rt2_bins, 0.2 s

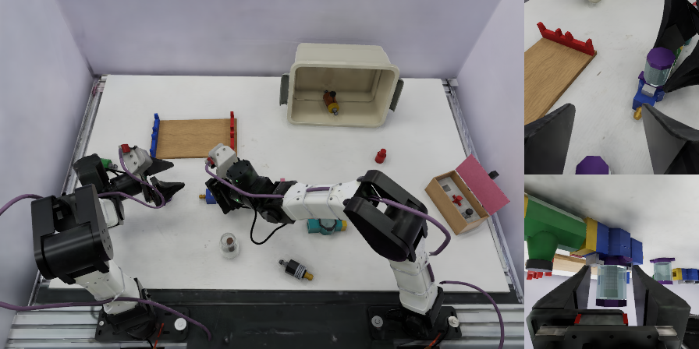R 320 134 56, 59 59 -55, -72 69 -2, 51. L 334 255 113, 53 -84 -9, -85 -53 0, 61. Camera -184 49 954, 52 -1 -85, -1 -100 1

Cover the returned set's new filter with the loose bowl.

0 127 127 130 128 129 129 116 128 128 128 128 128 128 88
